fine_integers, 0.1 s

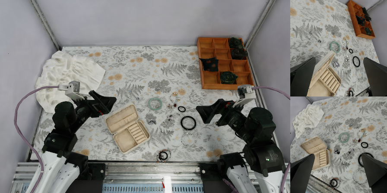R 177 -204 292, 85 47 -22, 33 -82 -47, 92. L 235 188 244, 87 -44 -20, -23 -73 64, 92. Camera -180 10 971, 51 2 -86, 1 -100 -2
17737,-20376,29165,-20693,13,-14490,9186,23476,18826,24363,19885,2419,13622,9220

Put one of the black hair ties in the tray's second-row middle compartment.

17481,-20010,28287,-21166,49,-14278,8512,23476,18826,24363,19885,2419,13622,9220
